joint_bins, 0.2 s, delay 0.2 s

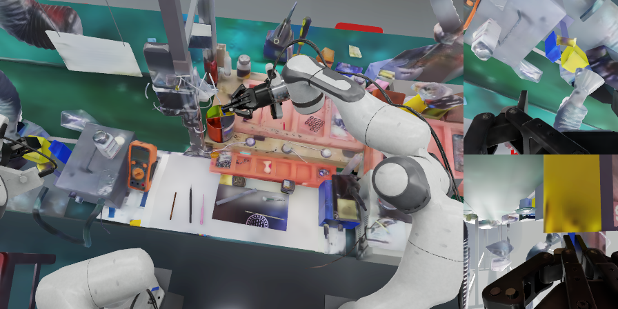R joints -6 58 44 -78 41 124 -114, 600 150 191, -29 89 -36, -95 -31 0, 8. L joints 25 -64 16 -154 15 118 -3, 244 600 424, 38 26 -89, -57 82 0, 87. Camera -12 38 1136, 42 6 -90, 15 -99 0

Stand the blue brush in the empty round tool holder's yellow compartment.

128 128 129 128 129 128 127 6 128 128 128 128 128 128 128 254
